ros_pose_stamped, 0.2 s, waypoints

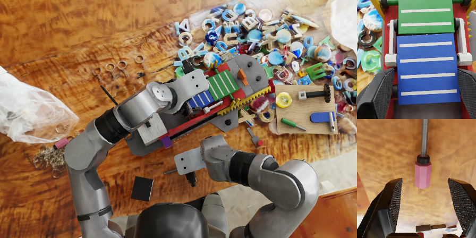R 204 -83 34, 3 -5 -100, 94 33 1, 47. L 343 -31 113, 29 -52 -81, -89 -46 -2, 61. Camera 117 -2 846, 23 1 -97, 4 -100 0
right_pose: {position: {x: 0.2045, y: -0.0829, z: 0.0335}, orientation: {x: 0.578, y: 0.815, z: -0.012, w: 0.026}}
right_gripper: {position: 0.0471}
left_pose: {position: {x: 0.3429, y: -0.0314, z: 0.1131}, orientation: {x: 0.810, y: -0.497, z: 0.270, w: 0.153}}
left_gripper: {position: 0.0611}

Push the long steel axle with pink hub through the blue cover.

right_pose: {position: {x: 0.2043, y: -0.0839, z: 0.0285}, orientation: {x: 0.579, y: 0.814, z: -0.014, w: 0.027}}
right_gripper: {position: 0.0482}
left_pose: {position: {x: 0.3428, y: -0.0314, z: 0.1131}, orientation: {x: 0.810, y: -0.497, z: 0.270, w: 0.153}}
left_gripper: {position: 0.0200}
